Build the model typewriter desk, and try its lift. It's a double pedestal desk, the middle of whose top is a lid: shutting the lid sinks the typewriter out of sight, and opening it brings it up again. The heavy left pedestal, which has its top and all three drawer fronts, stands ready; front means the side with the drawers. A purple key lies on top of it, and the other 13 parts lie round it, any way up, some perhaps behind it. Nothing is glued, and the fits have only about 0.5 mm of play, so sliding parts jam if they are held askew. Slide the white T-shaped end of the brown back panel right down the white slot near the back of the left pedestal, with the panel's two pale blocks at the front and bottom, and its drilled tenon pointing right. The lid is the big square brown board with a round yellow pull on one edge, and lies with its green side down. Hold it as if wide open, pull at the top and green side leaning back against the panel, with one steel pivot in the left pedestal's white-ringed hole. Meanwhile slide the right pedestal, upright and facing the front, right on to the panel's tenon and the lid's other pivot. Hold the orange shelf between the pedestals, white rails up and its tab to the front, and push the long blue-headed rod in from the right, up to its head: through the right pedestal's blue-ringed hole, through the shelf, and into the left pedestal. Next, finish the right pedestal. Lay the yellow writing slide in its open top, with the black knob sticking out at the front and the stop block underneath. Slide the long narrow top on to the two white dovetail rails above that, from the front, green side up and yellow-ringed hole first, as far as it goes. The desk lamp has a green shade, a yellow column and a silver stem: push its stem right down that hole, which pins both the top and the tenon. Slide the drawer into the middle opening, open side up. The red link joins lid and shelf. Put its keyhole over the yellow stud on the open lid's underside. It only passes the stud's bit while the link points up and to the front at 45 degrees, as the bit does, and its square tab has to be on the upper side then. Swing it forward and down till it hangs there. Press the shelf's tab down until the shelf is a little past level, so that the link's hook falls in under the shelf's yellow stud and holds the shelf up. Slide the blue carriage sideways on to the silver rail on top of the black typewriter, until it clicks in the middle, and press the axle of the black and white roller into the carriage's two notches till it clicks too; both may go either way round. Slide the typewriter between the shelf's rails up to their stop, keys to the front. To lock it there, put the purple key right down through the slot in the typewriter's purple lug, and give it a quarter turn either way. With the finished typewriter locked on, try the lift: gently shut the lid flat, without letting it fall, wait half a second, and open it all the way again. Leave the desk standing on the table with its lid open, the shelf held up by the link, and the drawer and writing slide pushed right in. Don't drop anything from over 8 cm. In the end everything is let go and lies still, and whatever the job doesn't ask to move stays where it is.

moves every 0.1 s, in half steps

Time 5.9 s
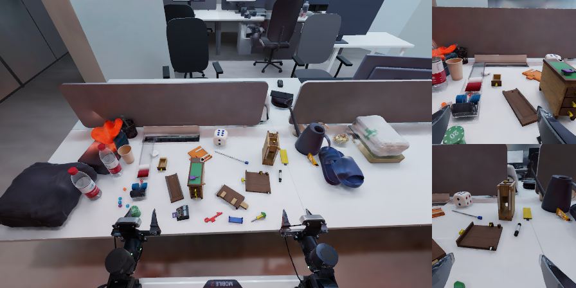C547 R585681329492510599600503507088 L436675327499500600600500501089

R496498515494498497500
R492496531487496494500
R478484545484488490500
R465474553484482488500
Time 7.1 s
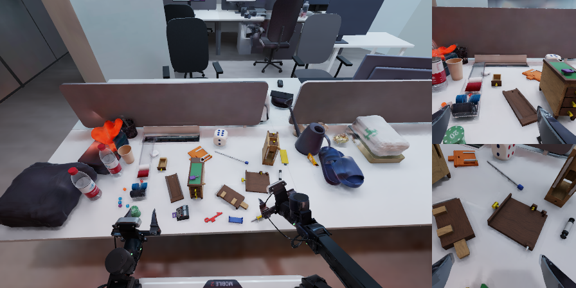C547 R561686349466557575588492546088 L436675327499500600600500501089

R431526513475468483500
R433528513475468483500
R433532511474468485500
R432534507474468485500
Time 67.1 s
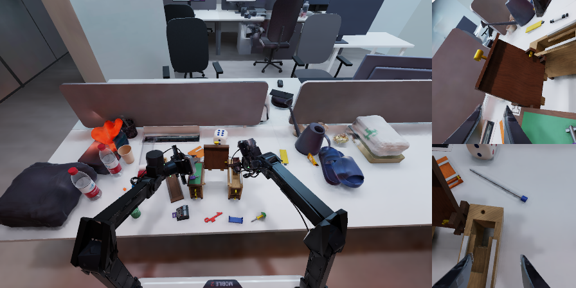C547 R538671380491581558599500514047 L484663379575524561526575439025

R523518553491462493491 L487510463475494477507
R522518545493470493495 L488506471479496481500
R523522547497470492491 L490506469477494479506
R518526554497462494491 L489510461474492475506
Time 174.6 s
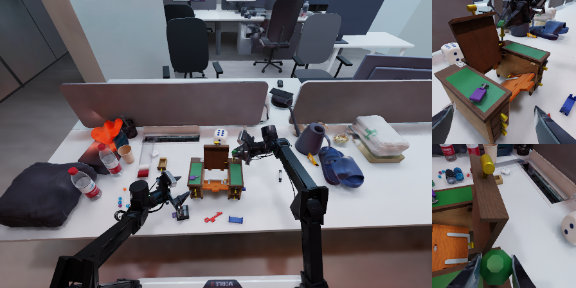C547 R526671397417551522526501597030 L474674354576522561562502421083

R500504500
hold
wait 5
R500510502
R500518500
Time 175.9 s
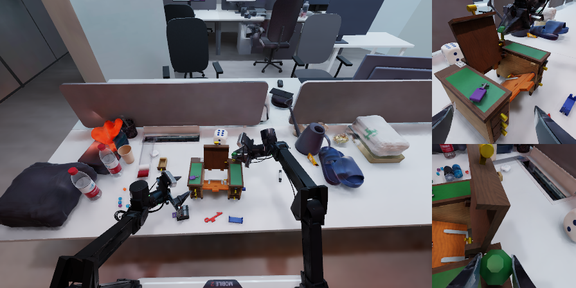C547 R526675397417551522526501596030 L474674354576522561562502421083

R500516502
R500514502
R500512502
R500514502
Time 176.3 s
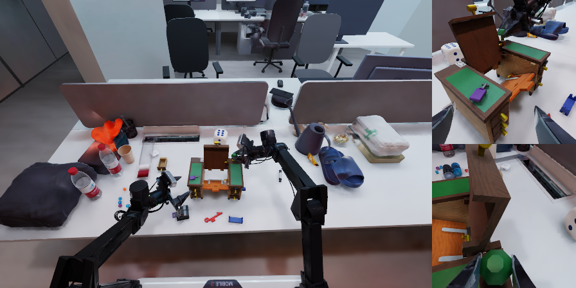C547 R526678397417551522526501596030 L474674354576522561562502421083

R500512502
R500508502
R500508502
R500508502
R500506502
R500506502
R500506502
R500506500
R500506500
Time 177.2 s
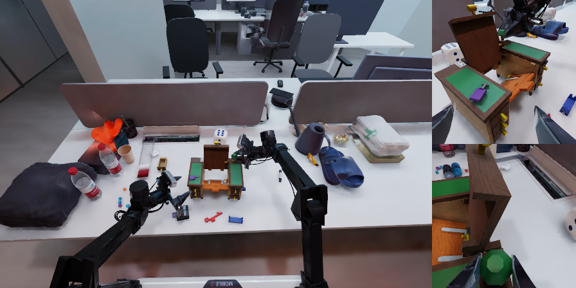C547 R526678397417551522526501597030 L474674354576522561562502421083

R500506502
R500506502
R500506500
R500504502
R500504502
R500504500
R500504500
R500504500
R500504502
R500500500 L489500506498492502500
R500498500500500502490 L480500513497484505500
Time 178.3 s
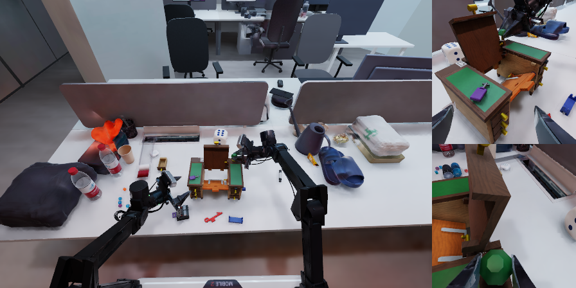C547 R526678397417551522527501596030 L474674354575523562563502423083

R500498500500500502514 L459502526493472509481
R500498500500500502511 L446502536491466511481
R519486493500498502508 L437508541490460514476
R538464485501496506500 L433514543488458514486
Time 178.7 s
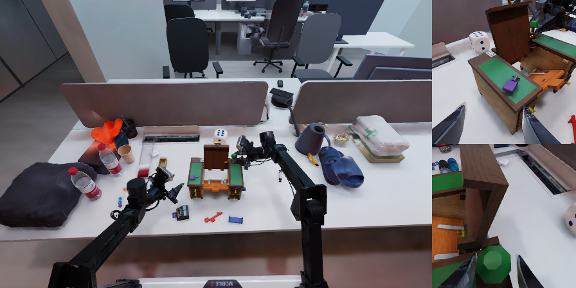C547 R528680397419553523528501596040 L464675361559531575578504438056

R557452474502492502500 L434518547488460516479
R568440468506488501500 L434524549488460516486
R543448472506488503500 L456520530491474511492
R539464460508484501500 L463518525491478509488
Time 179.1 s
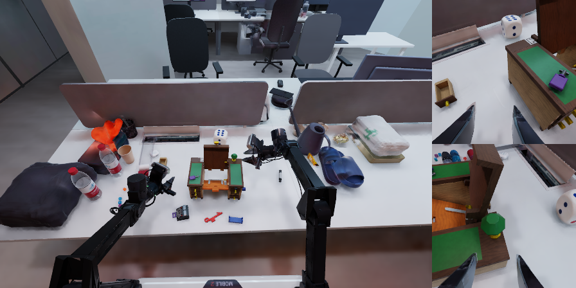C547 R539676395421557522525498597040 L454678369539540583589507454036

R544476450510480499500 L464518529493478509489
R559478441510478497500 L457524536492474513494
R543476458508484501500 L469516524493482509500
R536484455508482503500 L471516524495484509500
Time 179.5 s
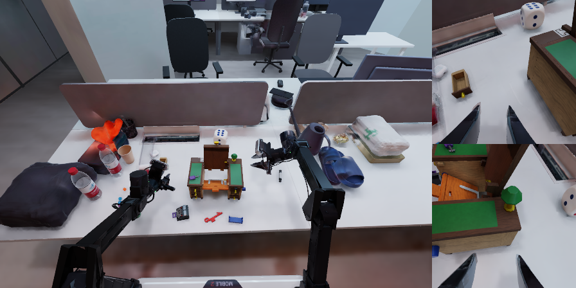C547 R548677388423561517515492598040 L448682374527546585593511465028

R535492445509480505500 L470524528493482511500
R548498437511478505500 L462530535492476513500
R536488457509484505500 L473518526495482511500
R530490457509484509500 L475522526495482511500
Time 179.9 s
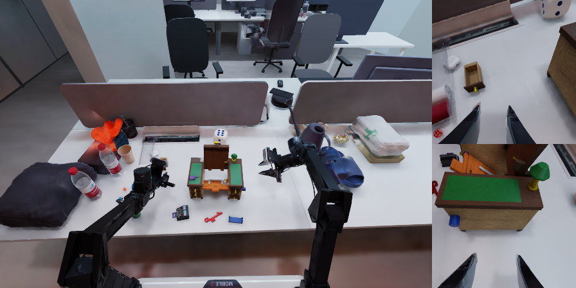C547 R556680380424564512506489599040 L444686379515551585595516474028

R529498448509482509500 L472528532494480513500
R540506440509480509500 L465534537492478515500
R530494457510486511500 L473522526495484511500
R527496458512486513500 L477526525496484513500
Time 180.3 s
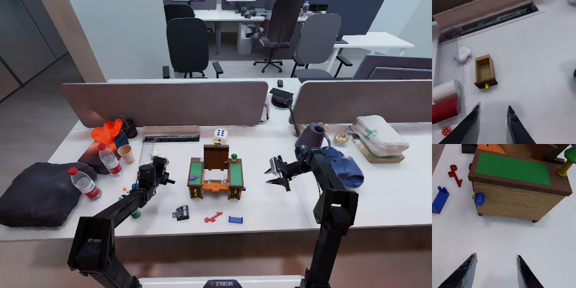C547 R564686371423564505494484599040 L438693385501556583596523484028

R528500452512486514500 L478532531494482515500
R537508444512486514500 L473538536494478517500
R527496460510490515500 L477524525496482513500
R520494467510492517500 L481520523498486512500
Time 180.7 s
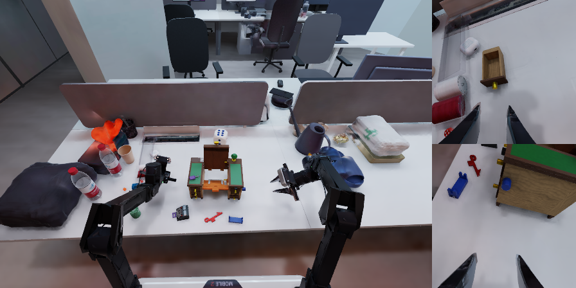C547 R570691363422562502485479597040 L435700391487559580595530493028

R514494468510494517500 L485520522498486512500
R516498468508496515500 L485524520496486513500
R515492476510498515500 L486518516497488510500
R509486481508498515500 L488512514499490508500
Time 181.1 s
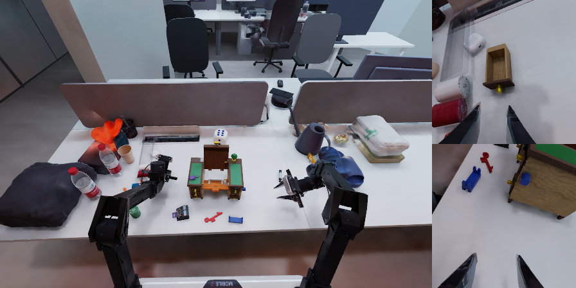C547 R574695357420560500481474595040 L433704394479560577593536498028

R504482487506500513500 L491510509499494506500
R501482490504502514500 L493506509501494506500
R501484490504502514500 L493504509501494506500
R503484490504504514500 L493506509501494506500
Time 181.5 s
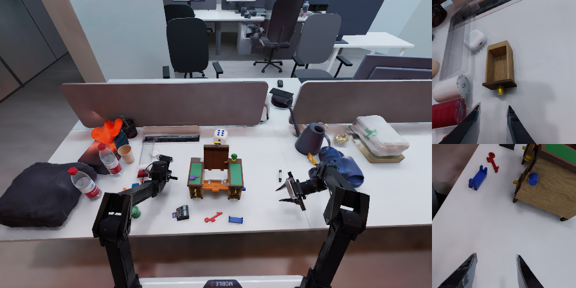C547 R576696355419559499479472593040 L432707396475560576592539500028

R503486492502504514500 L493506507499494506500
R501486492502504514500 L493504507499494506500
R499484494502504514500 L495502507499496504500
R498482498502506514500 L496502503
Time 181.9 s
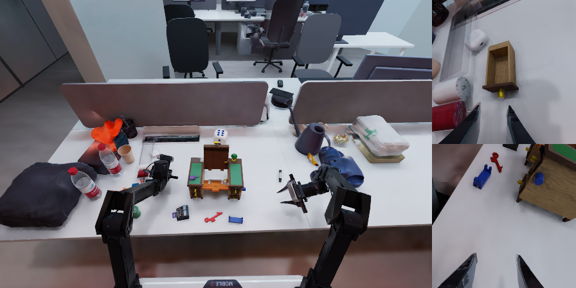C547 R577697353418558499478470593040 L431708397473560575591540501028

R496480501500506512500 L496502499
R494478503500506512500 L496500499
R494478503499506510500 L496500499
R494478503499506510500
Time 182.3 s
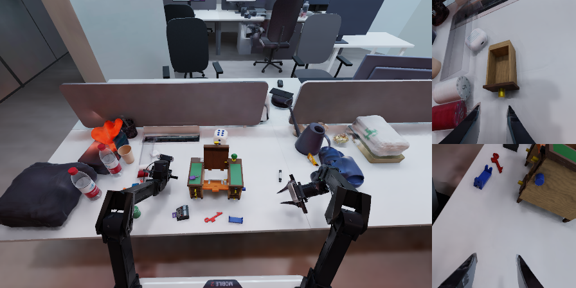C547 R577697353418557499478469593040 L431708397472560575591541502028

R494478503499506510500
R496482503499506508500
R498488502501504506500
R498492502
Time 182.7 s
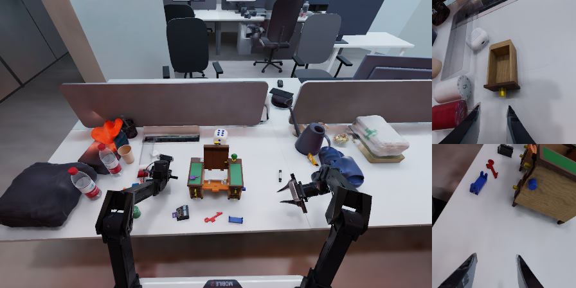C547 R577695353416554501481469593040 L431708397471560575591541502028

R498496500
hold
hold
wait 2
L497514510
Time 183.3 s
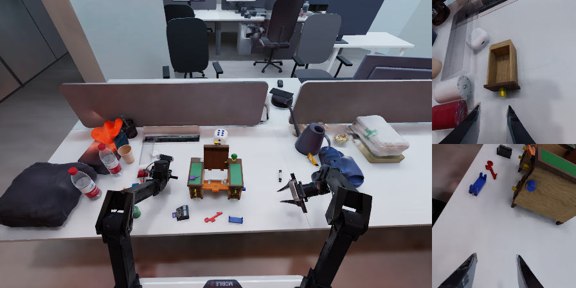C547 R576694353415553502482468593040 L431708397471560575591541502028

L495526519
L492524515
L494516515
L497510519
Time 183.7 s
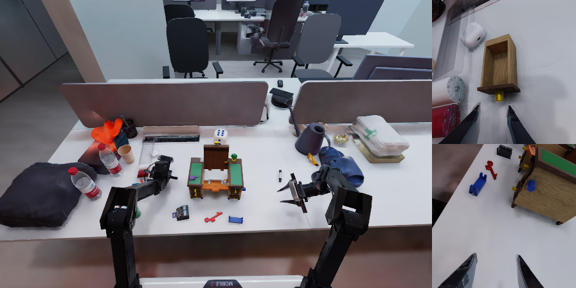C547 R576694353415553502482468593040 L429713400470560574591542502028

L498512516
L498510512
L500508512
L500508514
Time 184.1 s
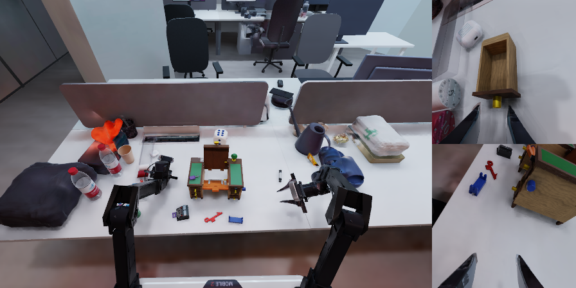C547 R576694353415553502482468593040 L429715401470560574591542502028

L500510514
L499508510
L499502508
L501498506
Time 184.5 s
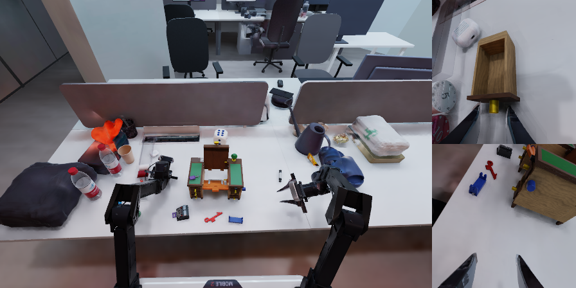C547 R576694353415553502482468593040 L428717403470560574591542502028

L503496504
L503498504
L503498504
L503498504
hold
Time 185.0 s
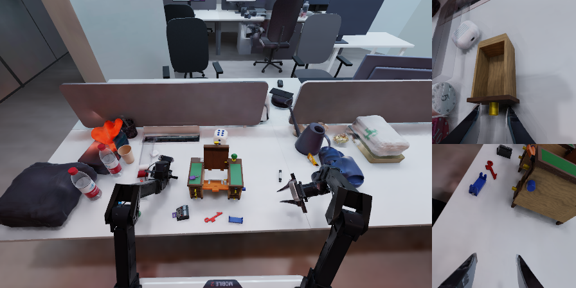C547 R576694353415553502482468593040 L428717403471560575591542502028

hold
hold
hold
L500498500502500502472
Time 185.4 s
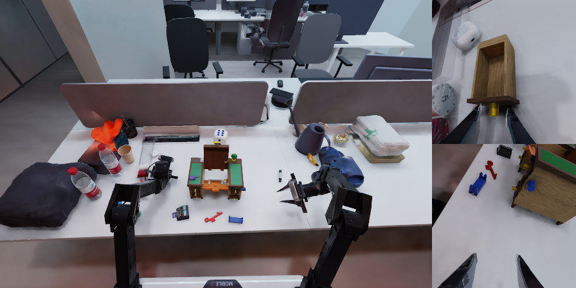C547 R576694353415553502482468593040 L429717403471560575591541502022

L500500500502500502472
L500500498500500500485
L500502498500498500492
L500502498498498500492
L500502498498500500492
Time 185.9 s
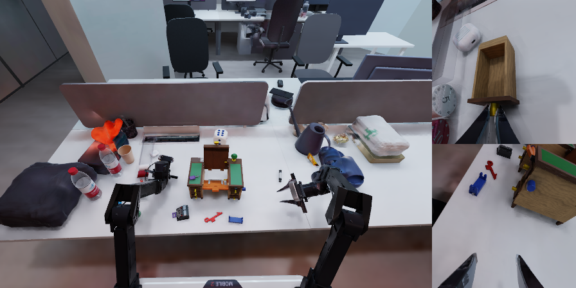C547 R576694353415553502482468593040 L429717404471559576591542502009

L499484496498498500492
L499466494498496498492
L500438472493490495492
L502416457495484493492
